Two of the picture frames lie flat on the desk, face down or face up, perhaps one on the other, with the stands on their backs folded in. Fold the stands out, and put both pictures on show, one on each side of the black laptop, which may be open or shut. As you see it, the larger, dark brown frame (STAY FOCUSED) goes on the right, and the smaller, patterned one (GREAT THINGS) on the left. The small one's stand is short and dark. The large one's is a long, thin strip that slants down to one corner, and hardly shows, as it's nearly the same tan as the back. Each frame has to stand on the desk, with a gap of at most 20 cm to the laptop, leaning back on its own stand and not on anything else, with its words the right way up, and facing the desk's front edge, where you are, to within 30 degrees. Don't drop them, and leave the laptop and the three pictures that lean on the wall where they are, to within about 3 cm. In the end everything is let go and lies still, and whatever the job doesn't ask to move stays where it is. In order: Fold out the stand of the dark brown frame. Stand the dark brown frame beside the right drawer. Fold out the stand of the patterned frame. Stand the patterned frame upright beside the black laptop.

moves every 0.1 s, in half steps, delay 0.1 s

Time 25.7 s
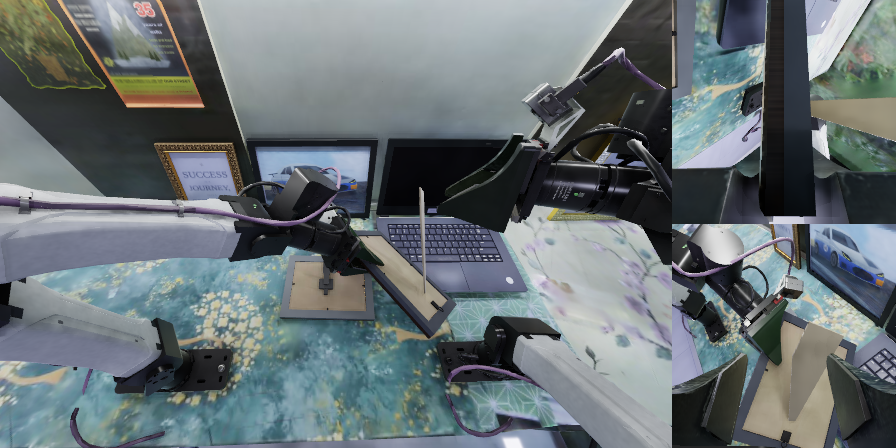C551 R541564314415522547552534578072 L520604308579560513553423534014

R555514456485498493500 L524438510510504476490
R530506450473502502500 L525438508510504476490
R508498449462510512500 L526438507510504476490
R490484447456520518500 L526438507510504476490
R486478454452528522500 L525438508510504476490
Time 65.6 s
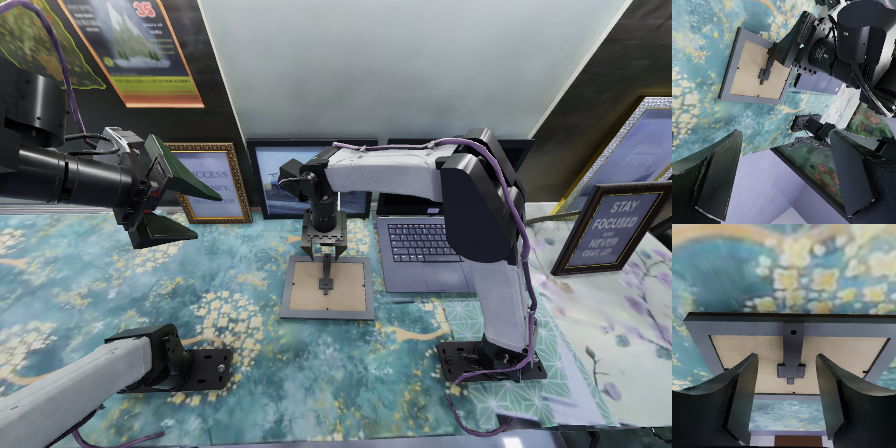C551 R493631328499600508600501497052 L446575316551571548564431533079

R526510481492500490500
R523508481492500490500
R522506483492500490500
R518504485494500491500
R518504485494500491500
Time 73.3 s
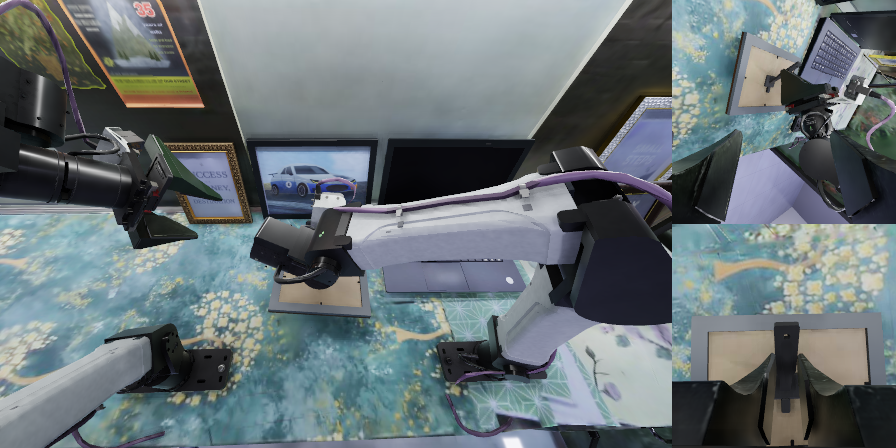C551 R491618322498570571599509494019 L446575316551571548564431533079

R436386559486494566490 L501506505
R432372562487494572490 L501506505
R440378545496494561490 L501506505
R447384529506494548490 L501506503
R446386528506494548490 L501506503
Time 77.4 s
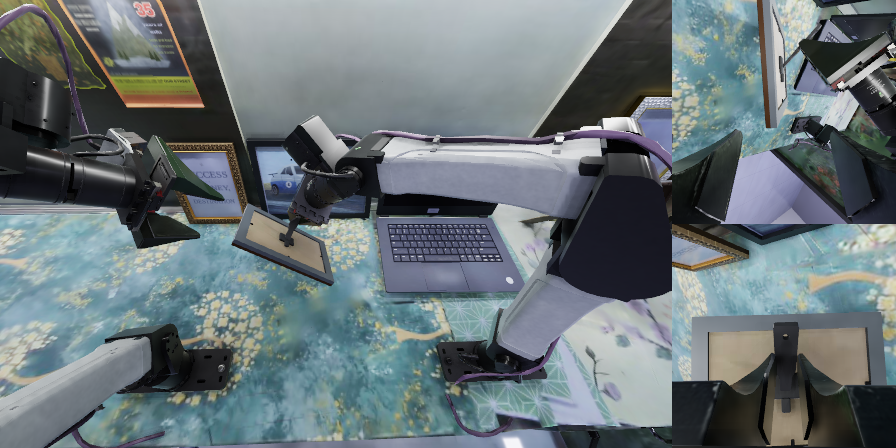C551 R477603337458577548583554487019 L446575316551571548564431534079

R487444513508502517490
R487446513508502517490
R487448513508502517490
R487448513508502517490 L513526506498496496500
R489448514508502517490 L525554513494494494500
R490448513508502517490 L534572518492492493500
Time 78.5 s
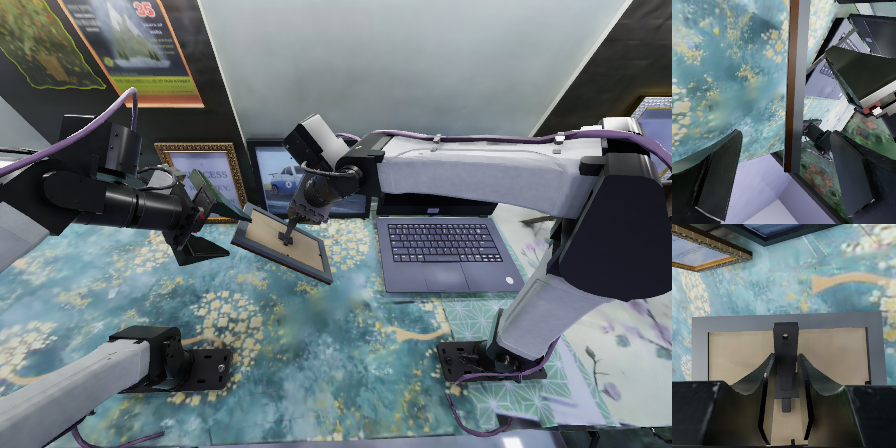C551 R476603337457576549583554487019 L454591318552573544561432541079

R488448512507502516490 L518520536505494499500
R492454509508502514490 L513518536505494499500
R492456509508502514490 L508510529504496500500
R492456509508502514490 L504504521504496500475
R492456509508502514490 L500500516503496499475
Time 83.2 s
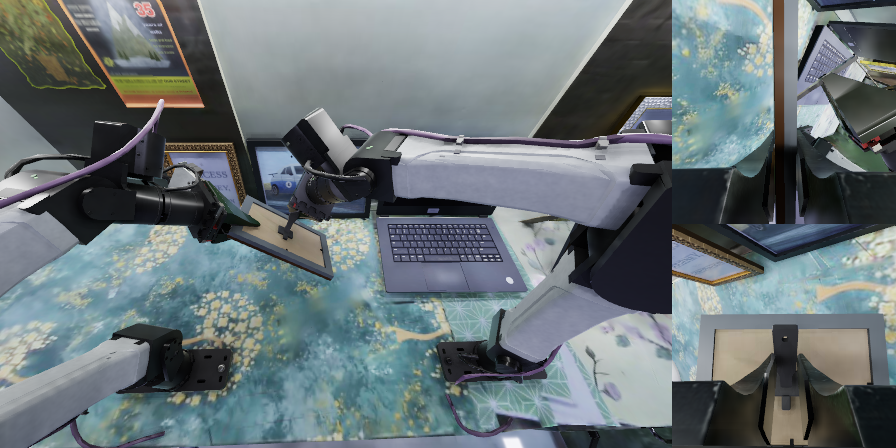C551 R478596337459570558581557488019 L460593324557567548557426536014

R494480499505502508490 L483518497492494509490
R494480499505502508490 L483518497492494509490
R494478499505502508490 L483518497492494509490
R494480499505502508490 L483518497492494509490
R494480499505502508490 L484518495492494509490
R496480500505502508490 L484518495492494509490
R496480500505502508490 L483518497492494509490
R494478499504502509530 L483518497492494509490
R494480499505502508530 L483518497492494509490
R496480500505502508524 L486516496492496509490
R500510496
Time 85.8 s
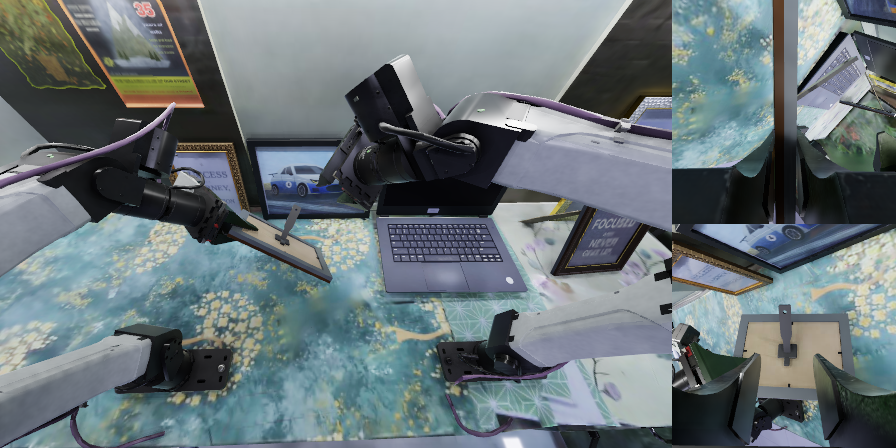C551 R498578333459566564575564482047 L458596323551577537553438557014

R623592467473492451500 L526466492468490476490
R622590464473490451500 L526468492466490475490
R622588461472490453500 L524470491465490477490
R619588458471490455500 L522472490465490477490
R619586455470488456500 L522474487465490477490
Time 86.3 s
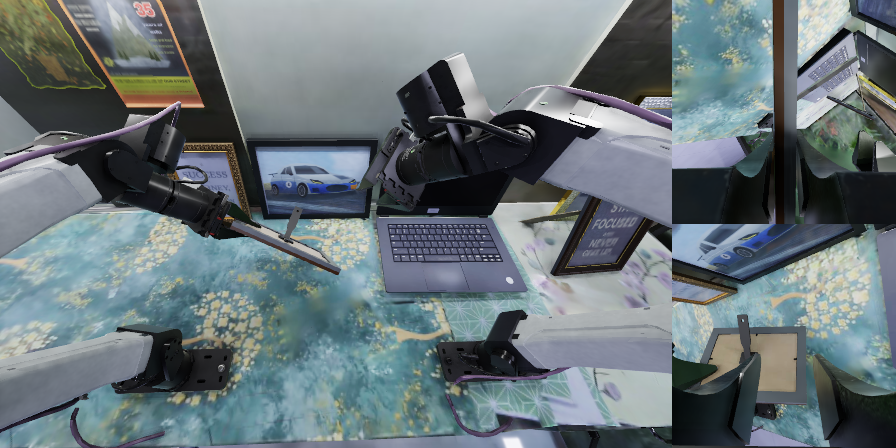C551 R517581333469572562580555477047 L459596323554580526544446572014

R617582454470488456500 L522476487465490477490
R616580451469488458500 L523476486463490475490
R615580448468488460500 L521478485463490475490
R615580446468488460500 L521478485463488475490
R611578444467486461500 L521478485461488476490
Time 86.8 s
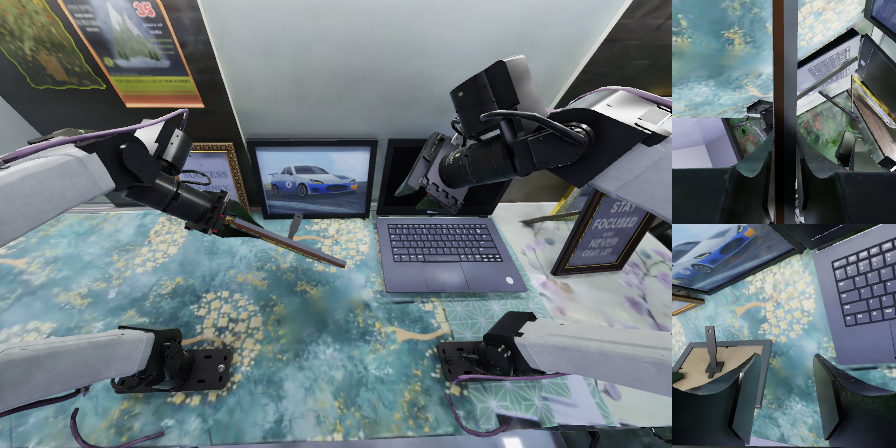C551 R537583332478576562585546473047 L460597322557580516536458584014

R608578442466486463500 L521478485461488476490
R605580439462488466500 L521480485461488476490
R601580437461488467500 L519480484461488476490
R569574441463486473500 L522482483456484473490
R538568446464482478500 L520486482449482472490
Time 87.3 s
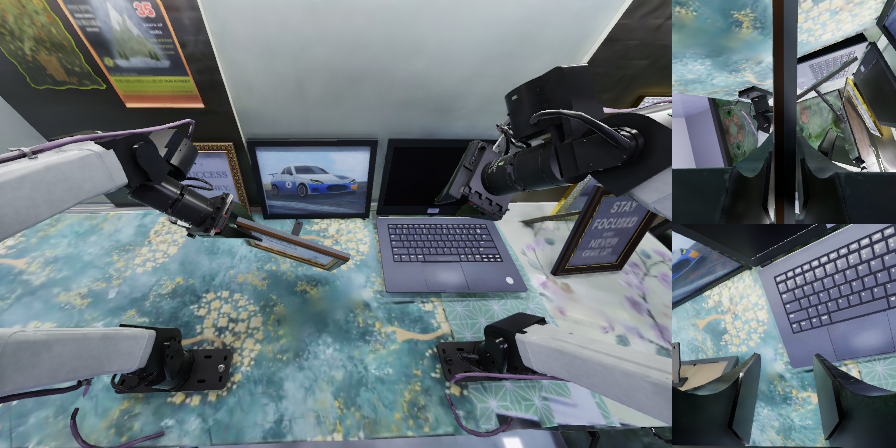C551 R557585330490579561588536467047 L461599321561579505527473592014

R516564451465482484500 L523488481443480470490
R511562455464484485500 L522492478440480471490
R510562457466486486500 L522494478438478472490
R510560457466488486500 L522496478435478472490
R510560460466490486500 L521502480432476473490
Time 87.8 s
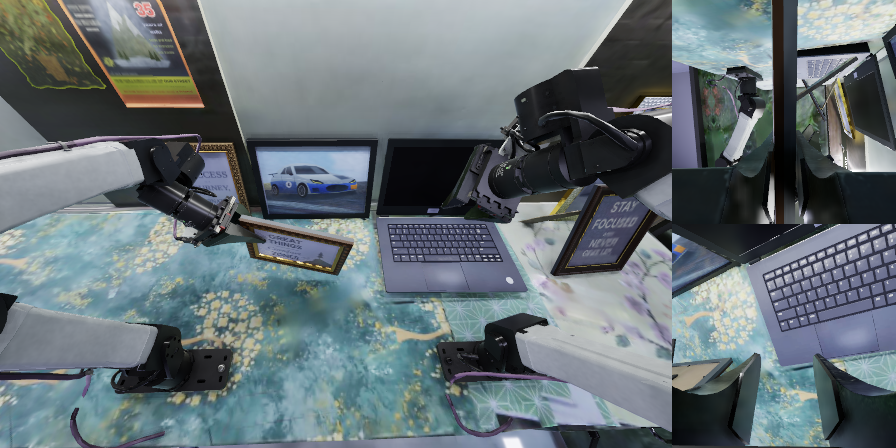C551 R559586328490580560589533470047 L462602321567574494515494599014

R510560460466490486500 L520504482432476473490
R510560460468490487500 L519510481442478476490
R510560460468490487500 L518510483452482478490
R510560460468490487500 L517506484462486482490
R510558460468490487500 L517502492471488482490
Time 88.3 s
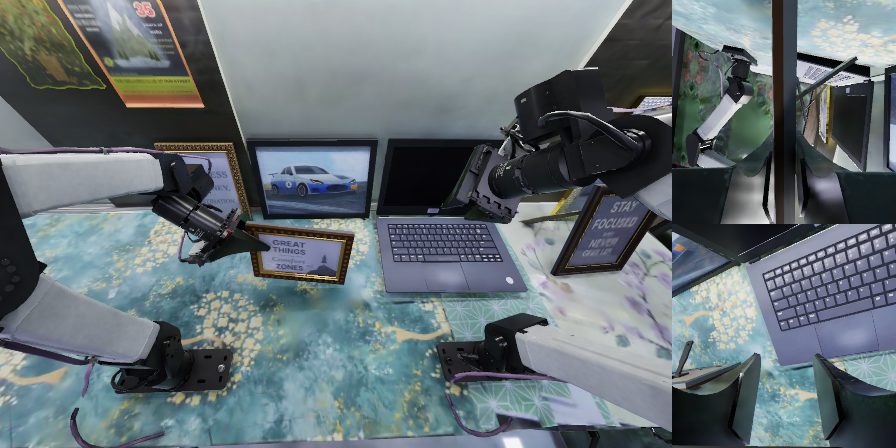C551 R559586328490580559590533470047 L464609319572567482505520598014

R510558460468490487500 L515500495475488483490
R510552464470492489500 L515498495478490482490
R508546467474492489500 L515498495478490482490
R509544470474494489500 L515498495478490482490
R509544470474494489500 L513498494478490482490
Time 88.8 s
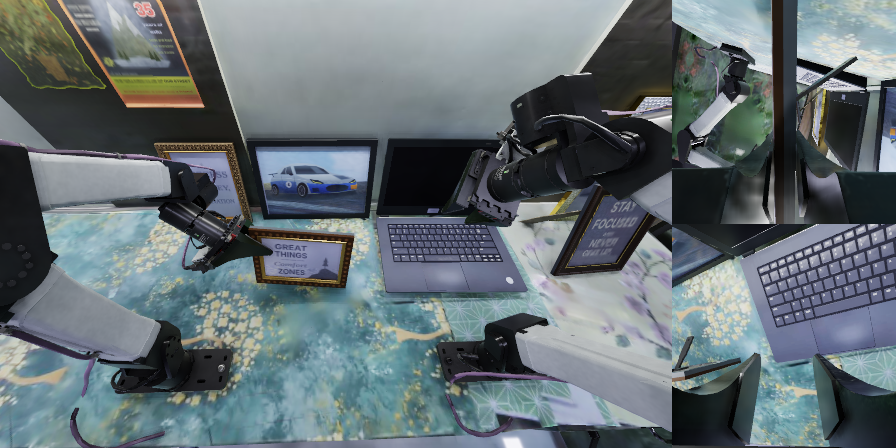C551 R559588327491582557590531471047 L464613319573566480503526597014

R509544470474494489500 L513492494480492483490
R509544470474494489500 L513486494482492484490
R509542470475494492500 L513482494483492485490
R509542470475494492500 L511480493483492485490
R509544470476494490500 L512480491482494484490
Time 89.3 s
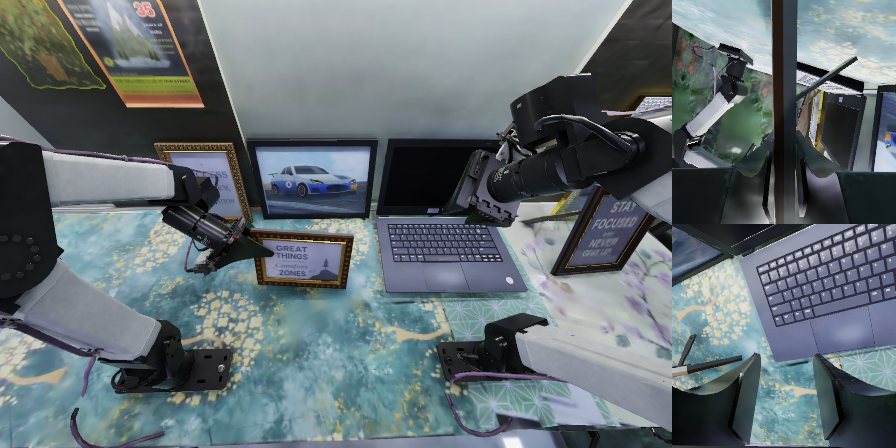C551 R559588327491582557590531471047 L464615319573565480502528596014

R508542472476494490500 L512480491483494482490
R508542472476494490500 L512480491484494483490
R509542473476494490500 L512478491484494483490
R508542472476494490500 L513478489484494483490
R508542472476494490500 L513478489484494483490
R508542472476494490500 L512478491484494483490
R509542473476494490500 L512478491484494483490
R509542473476494490500 L513478489484494483490
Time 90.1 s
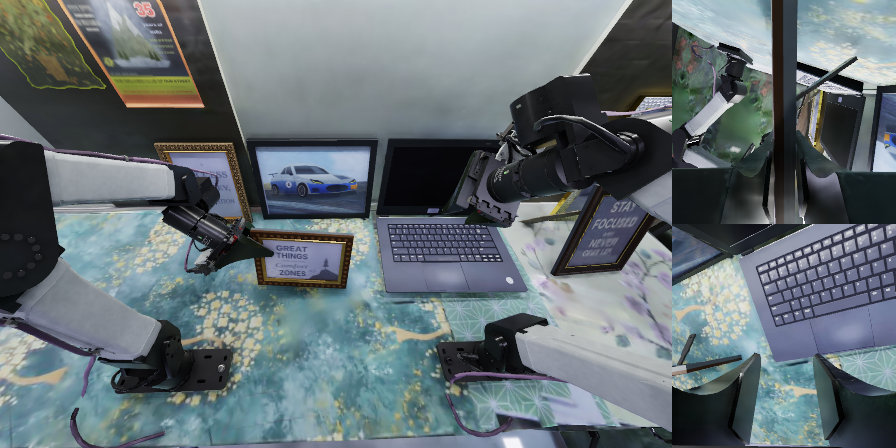C551 R559589327491582556591530471047 L464615319573565480502528596014

R508536475477496491500 L513478489484494483490
R507530476481496493500 L513478489483494485490
R506528478483496494500 L512478491483494485490
R506528478483496494500 L513478489483494485490
R506526478483496494500 L513478489483494485490
R506526478483496494500 L513478489483494485490
R506526478483496494500 L512478491483494485490
R505526480483496494500 L512478491484494483490
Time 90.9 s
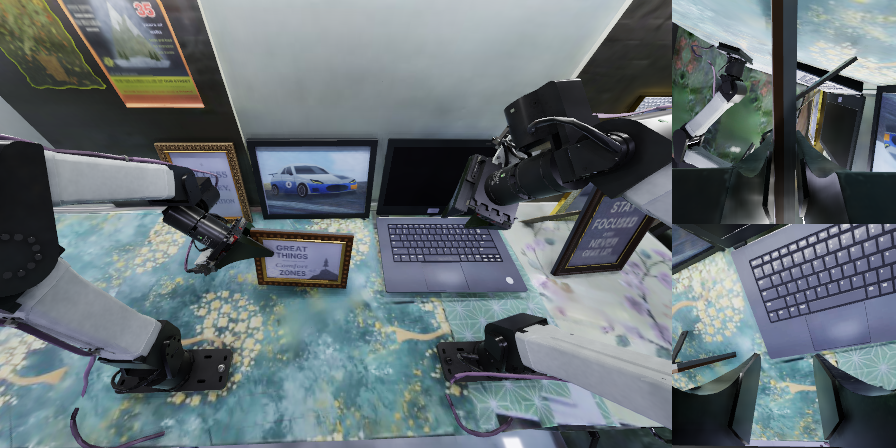C551 R559590326491584554591528470047 L464615320574564480502528596014

R505526480483496494500 L511480490485494486490
R504522481487498494500 L511482490485496486490
R505518484489498495500 L509484489484496488490
R504518486490498497500 L509482489484496488490
R504516486490498497500 L509482489486496489490
R504516486490498497500 L509482489486496489490
R504516486490498497500 L509482489486496489490
R504516486490498497500 L509482489486496489490
R504516486490498497500 L510486487483494485490
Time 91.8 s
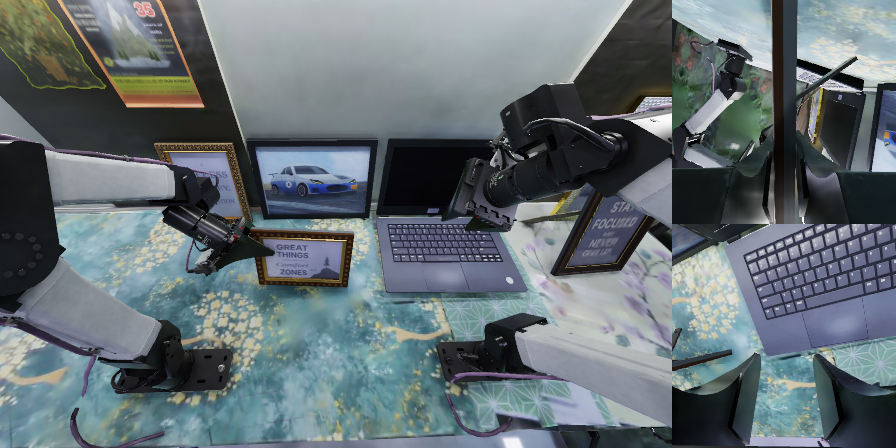C551 R559592325492586551592526470047 L465614320575563480502529596014

R504514486490498497500 L510492487481494486490
R504514486490498497500 L508500486481494486490
R503514488490498497500 L507504488481494489490
R502512489492498498500 L506506490486496489490
R503512490492498498500 L505508496489496491490
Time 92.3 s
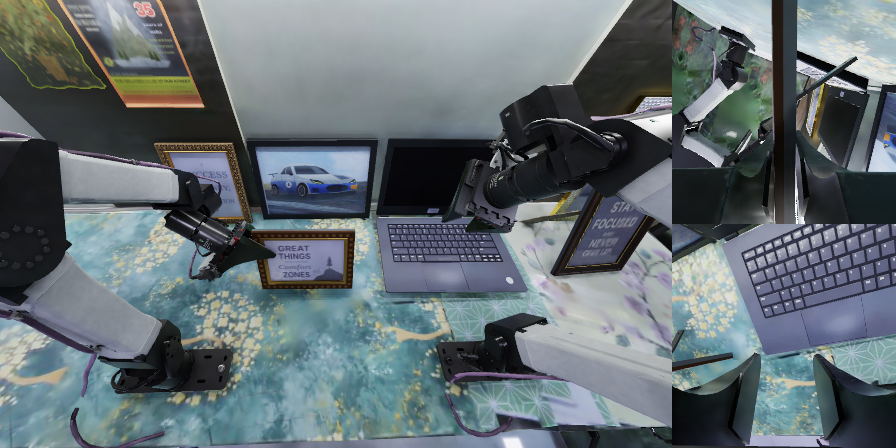C551 R560592324492586550592526470047 L466614318579558477501535594014

R502512492492498498500 L504512498492496493490
R502512492492498498500 L503514499496498495490
R502512492492498498500 L502516501
R503512490492498498500 L502512504
R503512490492498498500 L503512502
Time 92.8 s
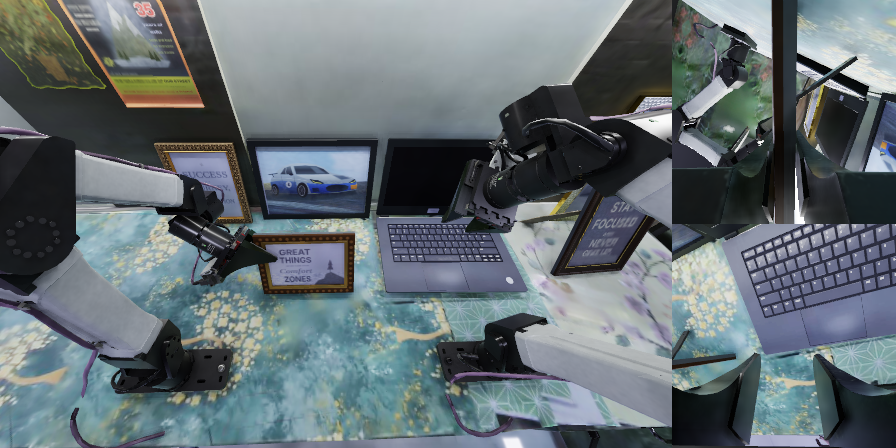C551 R560592324492586550592525471047 L466617317579556475501539592014

R502512492492500498500 L503514502
R502510492494500499500 L503516502
R502510492494500499500 L500500500500500500490
R502512492494500499500 L500500500500500500490
R502512492494500499500
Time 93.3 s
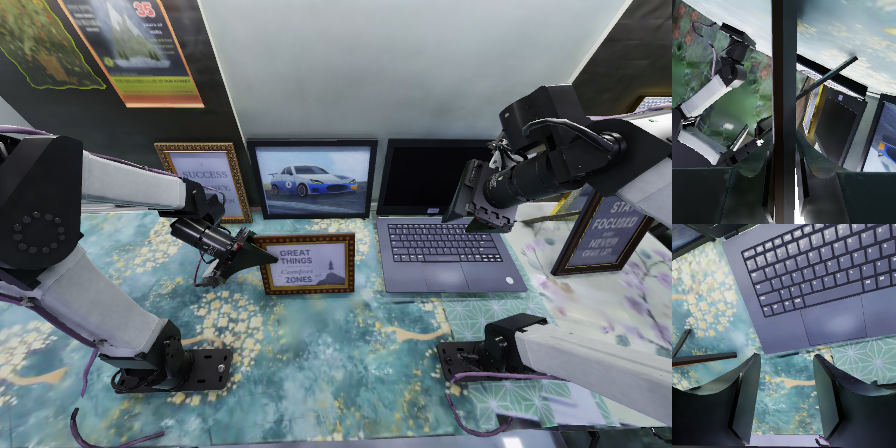C551 R560592324492586550592525471047 L466618317580554476501540592014

R502510492494500499500
R502508492494500499500
R502508492495500497500
R502508492495500497500 L500504500
R502508492494500499500 L503506499500500504490
R502508492494500499500 L503506499
R502508492494500499500 L503508499
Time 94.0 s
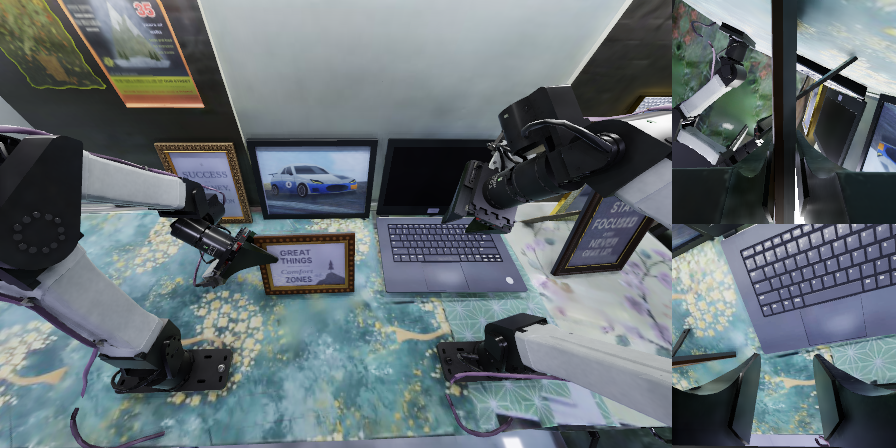C551 R560592324492587549592525471047 L466618317580554476501540592014

R502508492494500499500 L502508501501500505515
R502508492494500499500 L500508500501500505515
R502508492494500499500 L500508500501500505513
R502508492495500497500 L501508498504502505500
R502508492495500497500 L501508498504502505500
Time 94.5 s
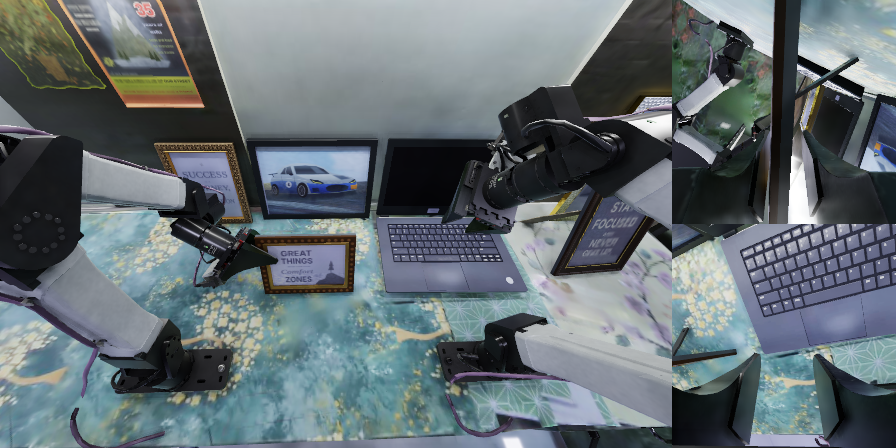C551 R560592324492587549592525471047 L466618318580554476500541591028

R501508494 L499506497504502505500
R503508495 L500506496502502504517
R503508495 L500506496502502504517
R501508494 L500506496502502504510
R501508494 L500506496
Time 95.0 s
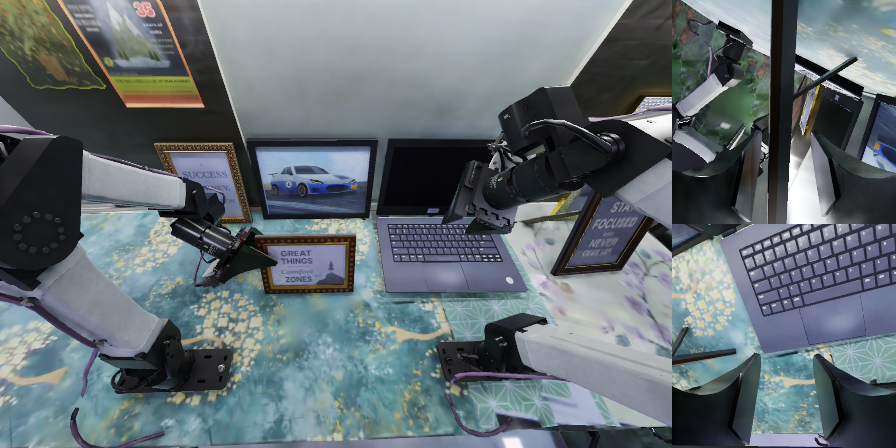C551 R560593324492587549592525471047 L466618318581554476499540592044

R501508494 L500506496
R503508495 L500506496
R501508494 L485488502
R501506494 L467470508
R501506494 L453454511
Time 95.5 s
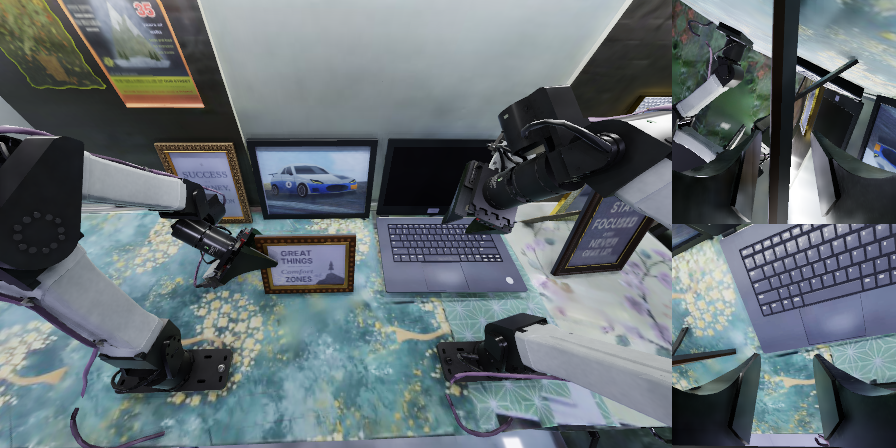C551 R560593324492587549592525471047 L466618318581554476500540591044

R503506495 L446446512501504505500
R503506495 L445444502499508506500
R502506497 L445444495495508504500
R500506496 L452434490496504507500
R500506496 L462426486498498508500
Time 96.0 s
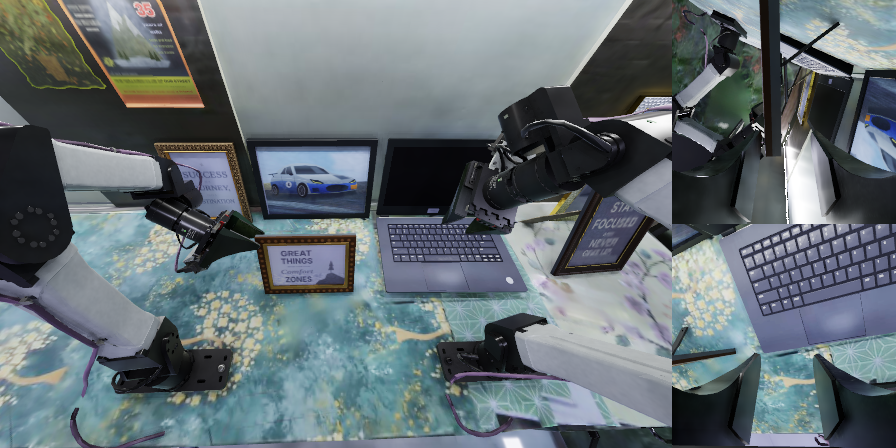C551 R560593324492587549592525471047 L457609324581556481497536593044

R502506497 L470418484501494510500
R502506497 L471410487505490510500
R502506497 L477436488499492509500
R500506496 L485464486493496508500
R502506497 L492488486488500504500
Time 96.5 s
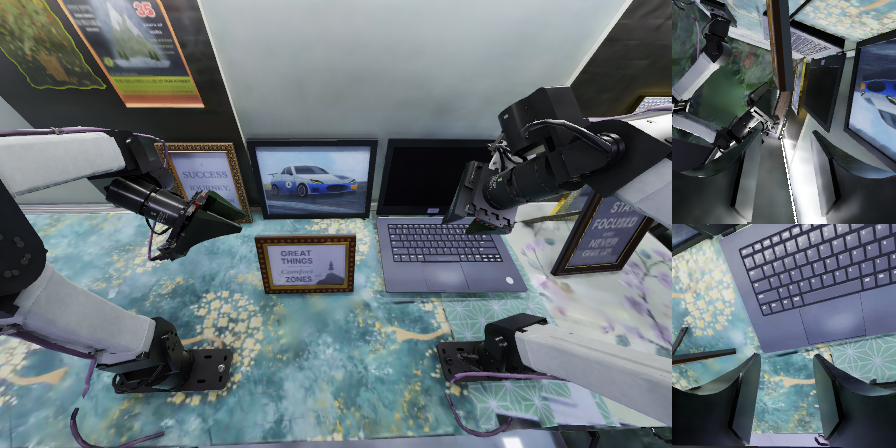C551 R560593324492587549592525471047 L452595324580559490490529595044

R502506497 L493494489490500505500
R502506497 L492494490492500505500
R500506496 L492494490492500505500
R500506496 L492494490492500505500
R502506497 L492494490494500506500
R502506497 L491494492494500506500
R502506497 L491496492494500506500
R502506497 L491494492494502506500
R502506497 L491494492494502506500
R500506496 L491494492494500506500
R500506496 L492494493494500506500
R502506497 L492494493494500506500
R502506497 L492494493495502504500
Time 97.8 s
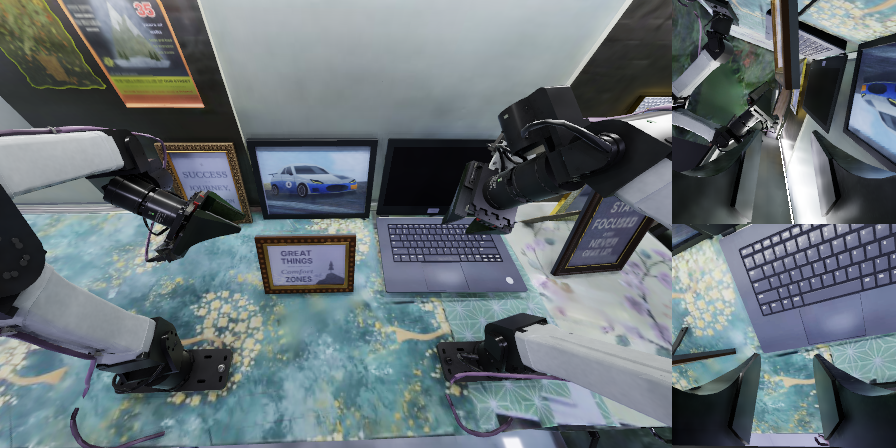C551 R560593324492587549592525471047 L452595324580559489490532594044

R502506497 L492494493495502504500
R500506496 L492494493495502504500
R502506497 L492494493495502504500
R502506497 L492494493495502504500
R503506495 L492494493495502504500
R500506496 L492496493497502505500
R500506496 L493498496
R500506496 L498500496
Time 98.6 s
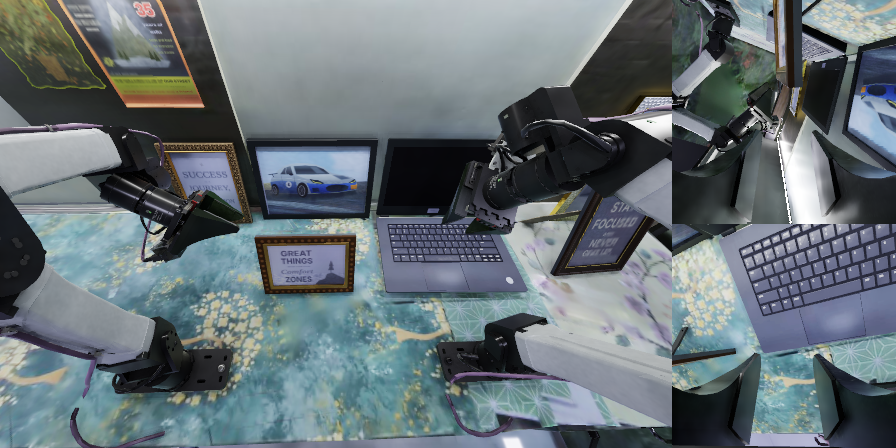C551 R560593324492587549592525471047 L451594323579560488490533594044

R502506497
R502506497
R502506497
R502506497
R502506497
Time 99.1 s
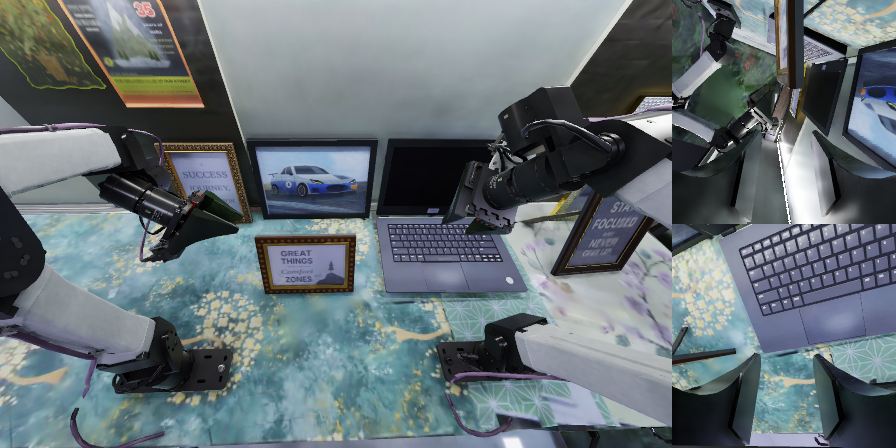C551 R560593324492587549592525471047 L451594323579560487490534594044

R502506497
R500506496
R500504496
R502504497
R502506497
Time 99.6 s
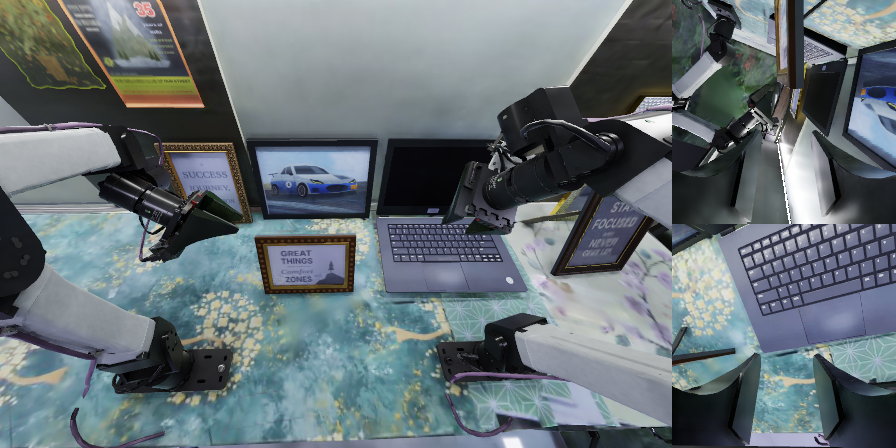C551 R560593324492587548592525470047 L451594323579560487490534594044

R502504497
R502504497
R502504497
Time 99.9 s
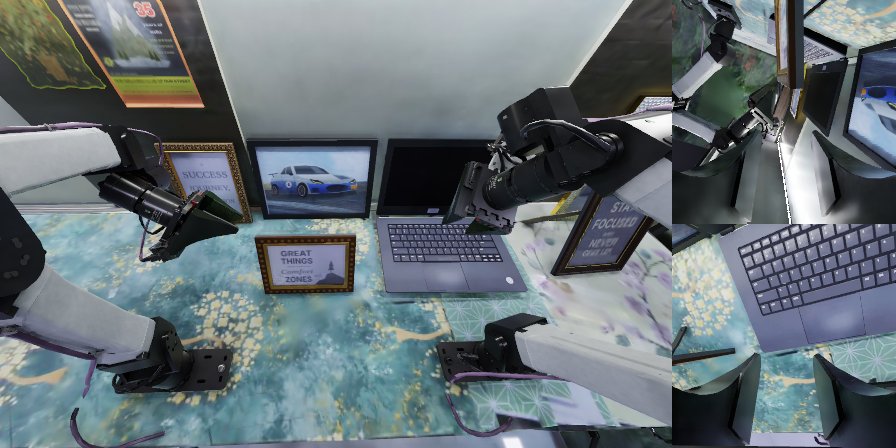C551 R560593324492587548592524470047 L451594323579560487490534594044

done
